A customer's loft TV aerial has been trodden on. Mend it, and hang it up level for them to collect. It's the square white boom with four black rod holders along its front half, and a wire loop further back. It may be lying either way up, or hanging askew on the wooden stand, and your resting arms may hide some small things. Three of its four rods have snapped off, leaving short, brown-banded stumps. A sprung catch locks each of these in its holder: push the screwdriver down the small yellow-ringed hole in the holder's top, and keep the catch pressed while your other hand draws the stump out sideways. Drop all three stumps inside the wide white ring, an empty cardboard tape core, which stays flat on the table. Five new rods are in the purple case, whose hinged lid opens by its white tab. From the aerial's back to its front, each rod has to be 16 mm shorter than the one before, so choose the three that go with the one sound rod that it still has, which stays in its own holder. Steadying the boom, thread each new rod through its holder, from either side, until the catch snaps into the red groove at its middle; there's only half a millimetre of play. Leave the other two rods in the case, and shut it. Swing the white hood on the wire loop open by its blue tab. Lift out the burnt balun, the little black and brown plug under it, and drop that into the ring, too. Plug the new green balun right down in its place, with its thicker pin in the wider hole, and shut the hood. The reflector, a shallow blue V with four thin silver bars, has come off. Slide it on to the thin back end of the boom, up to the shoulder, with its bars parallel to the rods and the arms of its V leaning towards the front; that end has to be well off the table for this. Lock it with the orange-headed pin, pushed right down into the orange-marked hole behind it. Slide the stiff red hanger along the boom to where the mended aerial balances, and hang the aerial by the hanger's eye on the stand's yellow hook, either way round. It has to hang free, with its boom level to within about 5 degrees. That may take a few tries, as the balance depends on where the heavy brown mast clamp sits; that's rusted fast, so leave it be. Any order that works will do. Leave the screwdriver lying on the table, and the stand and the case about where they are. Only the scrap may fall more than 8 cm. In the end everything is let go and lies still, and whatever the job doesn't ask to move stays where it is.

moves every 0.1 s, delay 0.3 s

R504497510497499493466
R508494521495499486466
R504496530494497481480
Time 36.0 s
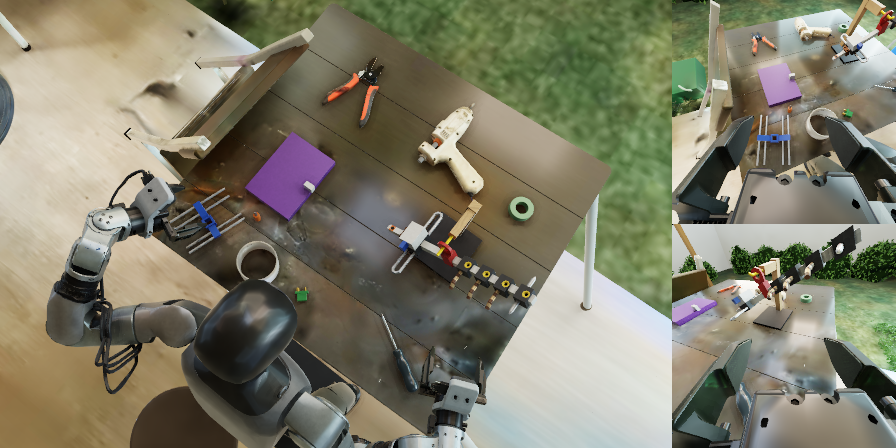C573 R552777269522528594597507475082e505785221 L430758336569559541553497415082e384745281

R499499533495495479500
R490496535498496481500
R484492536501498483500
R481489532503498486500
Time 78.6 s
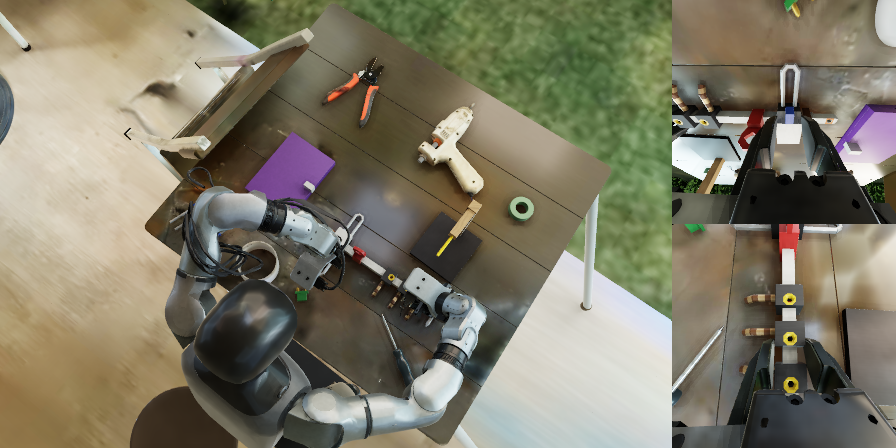C573 R534807304448576537558500581030e533756249 L493797324510599513419500559027e449728325

hold
hold
L500501499500501500495
L500501499500501500495
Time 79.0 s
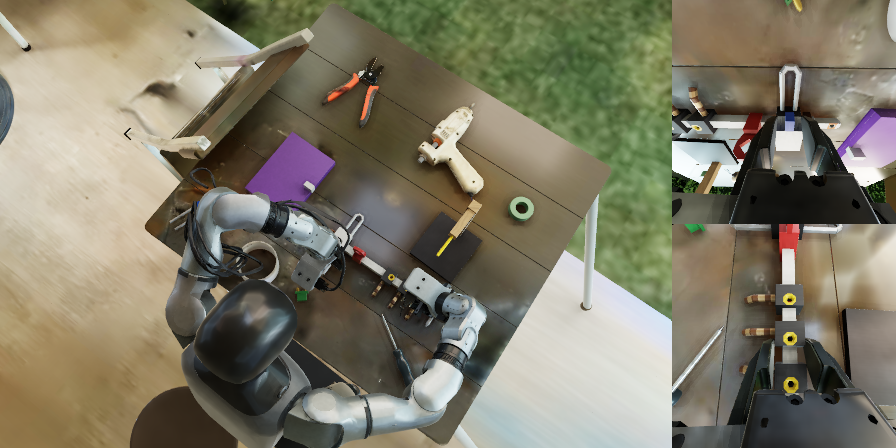C573 R534807304448576537558500581030e533756249 L493800324510598515419500558027e450729325

L500501499500500500495
L500501498500500500495
L500501499500500500495
L500501499500501500495
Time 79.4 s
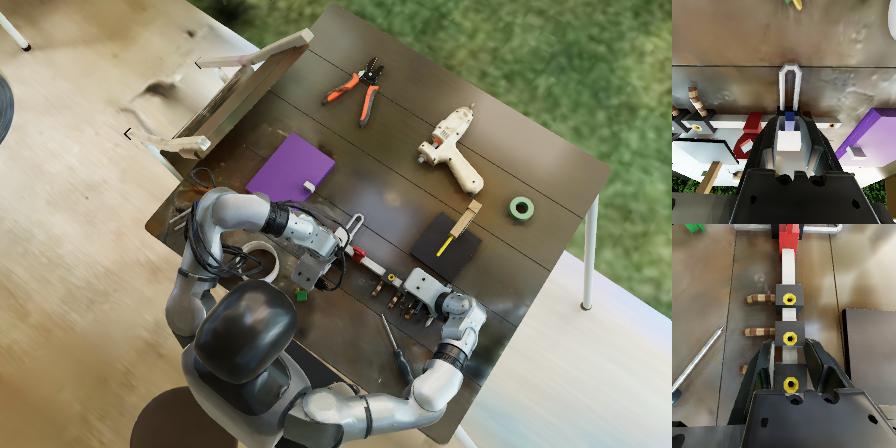C573 R534807304448576537558500581030e533756249 L493800324510598515419500558022e450729325

L500501499500501500495
L500501499499500500495
L499501499499500500495
L499501498499500500495
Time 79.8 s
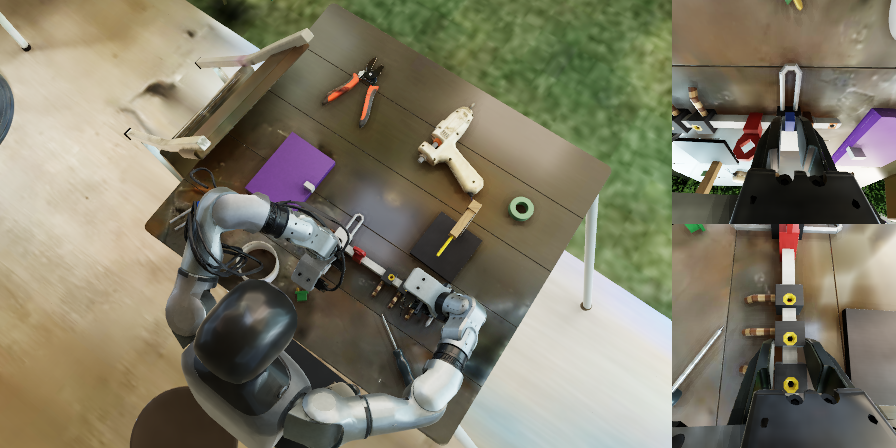C573 R534807304448576537558500581030e533756249 L494800324510598515419500558014e450729325

L499501499500500501495
L499501499500500501495
L500500499500500500495
L502492503501500499509
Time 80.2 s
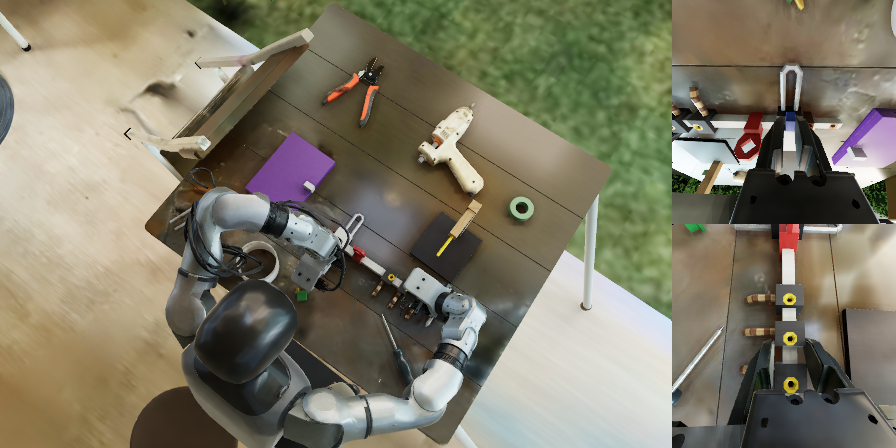C573 R534807304448576537558500581030e533756249 L494800324511598515419500558010e450729325

L505484507503500498500
L509478512505500497500
L511477516505500497500
L513480519505499496500
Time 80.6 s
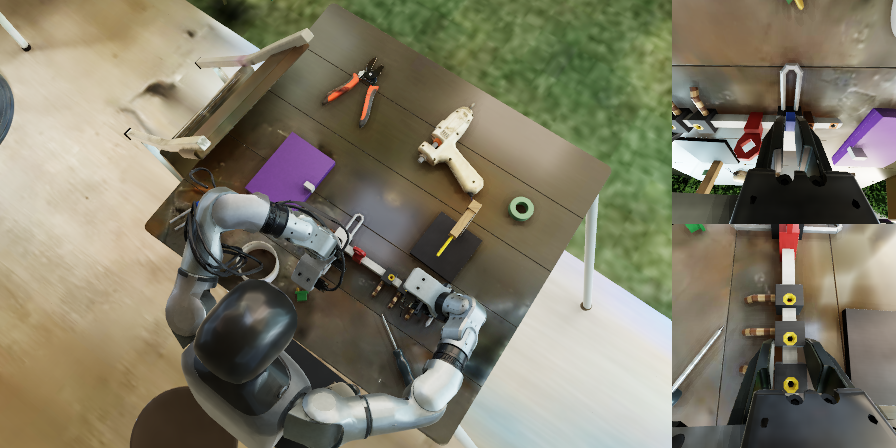C573 R534807304448576538558500581030e533756249 L494799324511598515419500559010e450729325

L515482522506499496500
R499501498 L517487524506499496500
R499501498 L519490527507499495500
R498501498 L518495528507498494500
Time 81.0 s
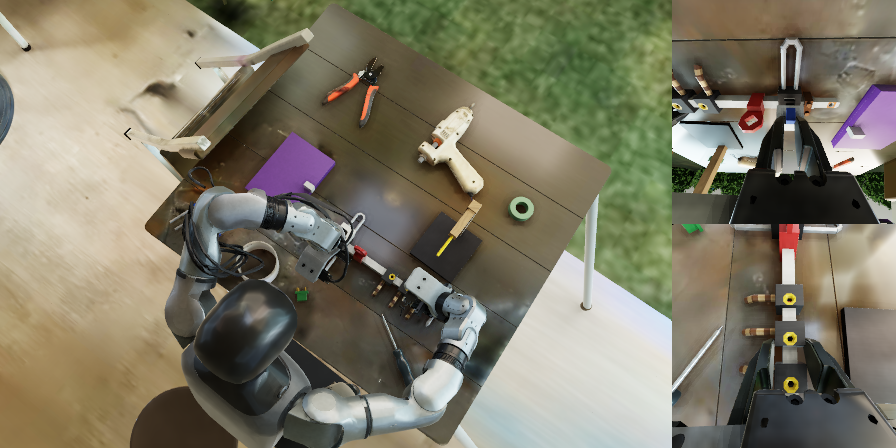C573 R535807304448576538560500580030e533756249 L498793329515597520420500560010e450727324

R497501497 L515500526506498496500
R496501497 L509504518504499498500
R497501497 L506506514503499499500
R497501497 L504508511
